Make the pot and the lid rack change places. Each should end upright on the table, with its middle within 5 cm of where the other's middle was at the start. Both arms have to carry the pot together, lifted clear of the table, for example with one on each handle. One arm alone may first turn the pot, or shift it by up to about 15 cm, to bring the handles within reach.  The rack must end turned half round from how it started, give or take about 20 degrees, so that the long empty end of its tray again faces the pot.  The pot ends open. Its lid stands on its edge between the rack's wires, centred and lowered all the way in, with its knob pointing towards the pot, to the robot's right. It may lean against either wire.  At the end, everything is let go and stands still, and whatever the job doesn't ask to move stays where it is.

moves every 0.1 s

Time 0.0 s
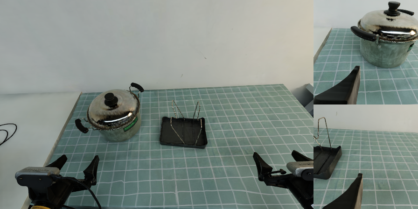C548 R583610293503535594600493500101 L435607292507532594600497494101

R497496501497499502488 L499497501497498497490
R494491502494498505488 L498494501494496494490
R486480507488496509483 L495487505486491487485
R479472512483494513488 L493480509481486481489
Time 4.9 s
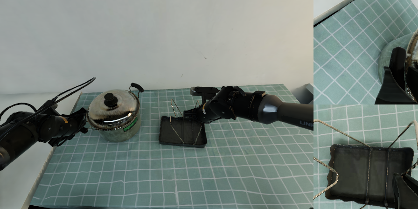C548 R534617333492589544599511497003 L423609323486582555567467567026

R500483501
R501489500
R501491500
R501491500
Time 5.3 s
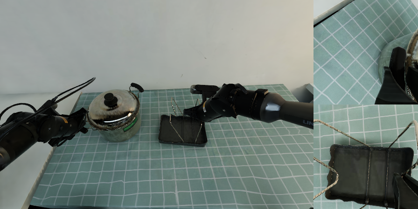C548 R534616333492589544599511497003 L423609322486582555567467567026

R500491500
R500493500
R500495501
R500498500
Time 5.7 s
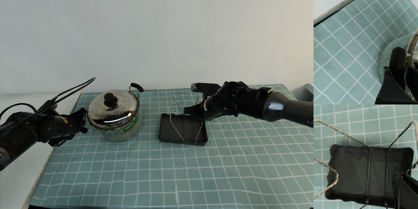C548 R535614333492589545599511497003 L423609322486582555567467567026

hold
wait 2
R498500498499497500498 L500500502499501500490
R496499497499493500498 L500500504499503500490
R491498493500485500498 L499499510500508500490
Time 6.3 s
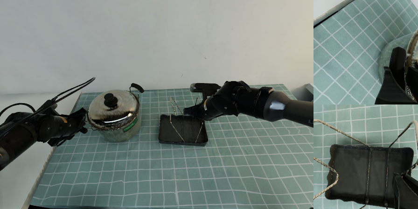C548 R534614332490589544599511502003 L422609323487582555568467565026

R487497491500479500498 L500499516500511500490
R482497489500474500498 L501499523500515500490
R480499488500471500498 L503498528500517500490
R477500487500470501498 L504498531501519500490
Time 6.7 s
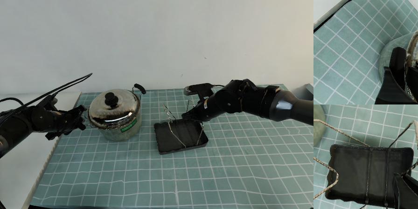C548 R528612329478590538595511530003 L420609328494583555576468556026

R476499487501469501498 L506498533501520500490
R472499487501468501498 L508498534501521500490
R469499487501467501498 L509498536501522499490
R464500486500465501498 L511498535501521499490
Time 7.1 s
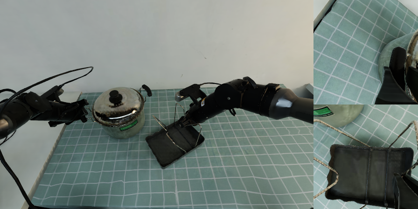C548 R520610325464589529578511562001 L421609338506583556587468538026

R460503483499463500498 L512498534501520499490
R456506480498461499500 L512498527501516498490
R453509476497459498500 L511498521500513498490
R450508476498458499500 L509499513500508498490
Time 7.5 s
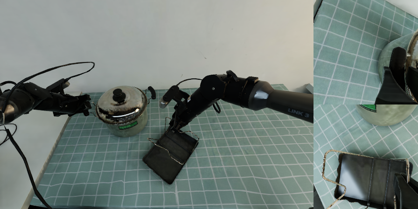C548 R506610321455589512545512588000 L422609345515583554592468523026

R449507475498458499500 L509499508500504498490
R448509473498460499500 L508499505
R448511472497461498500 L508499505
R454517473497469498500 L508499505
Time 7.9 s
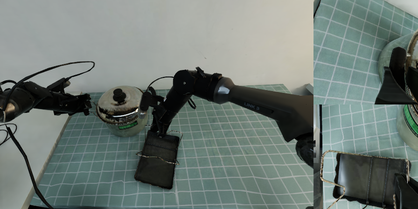C548 R488610316454588492504511599000 L422609346516583554592468522026

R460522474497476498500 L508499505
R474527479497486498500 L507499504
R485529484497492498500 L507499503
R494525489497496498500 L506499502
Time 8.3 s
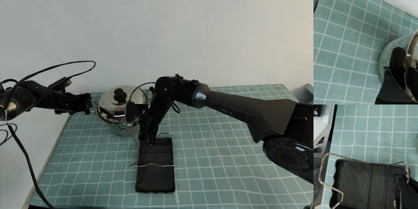C548 R479614311455588485488511599000 L422609347517583554592468521026

R498523493497498498500 L504499501
R500523494497499497500 L503499501
R501522493497499496500
R502522493497499496528
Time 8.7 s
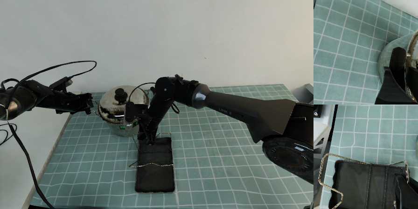C548 R479614311454588485488511599004 L423609347517583554593468520026

R502522493496499496528
R502521493497499496519
R501517494497499497500
R501512495
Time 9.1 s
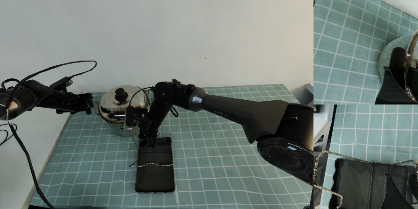C548 R479619310457589482488514598027 L423609347517583554592467520026

R501506497
R500502499
hold
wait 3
R508500502
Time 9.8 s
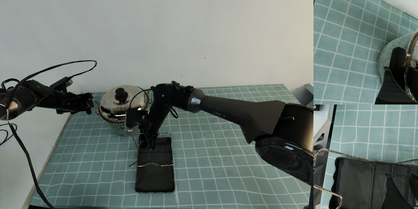C548 R480620309458589481487514598027 L424609347518583553592467521026

R517501504500502500500
R524501506
R528498510501504501500
R520496509502503501491
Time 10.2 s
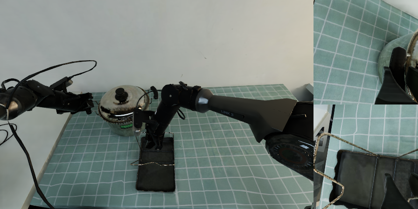C548 R486621310458589482488515598025 L424609347518583553592467521026

R512497506501502501491
R505497503501501500495
R504497503
R504497503
R504497502
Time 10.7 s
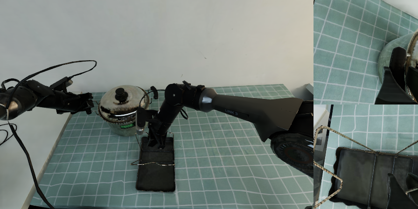C548 R487621310458589482489514598019 L424609347518583553592467521026

R504497502500501500481
R502498502500501500481
R501499501500501500494
hold
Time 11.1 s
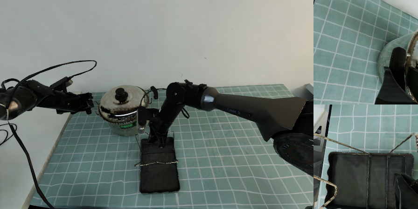C548 R488620311457589484490513599001 L424609347518583553592467521026

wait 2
R501495499
R500489500
R500483500
R500477500
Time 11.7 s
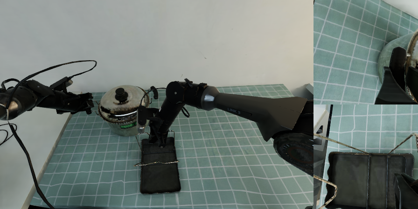C548 R488619311458589483490515598001 L424609347518583553592467521026

R499479501
R498485501
R498490501
R498492501
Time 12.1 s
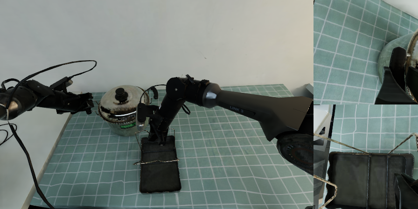C548 R488616311458589483490515598001 L424609347518583553592467521026

R498492502
R498492501
R498493501
R499495501
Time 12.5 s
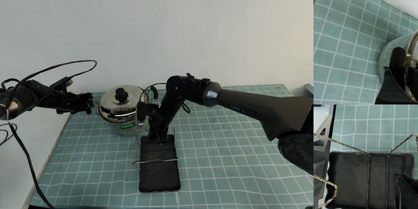C548 R488615311457589483490514599001 L424609347518583553592467521026

R499498501
hold
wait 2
R495501499
R491501499
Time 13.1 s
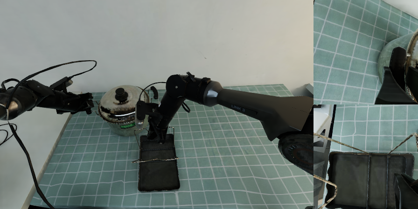C548 R487614312457589484491513599001 L424609347518583553592467521026

R480503497
R471507494
R468513491
R470517491
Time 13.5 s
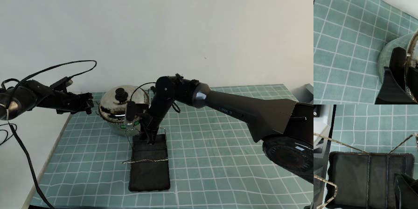C548 R479615311456589484491513599001 L424609347518583553592467521026

R479521494
R487522496
R493518499
R495514500
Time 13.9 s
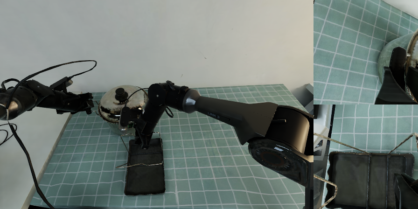C548 R475619310457589483491514599001 L424609347518583553592467521026

R497511499
R498510498
R498509497500499500528
R498508497500499500528
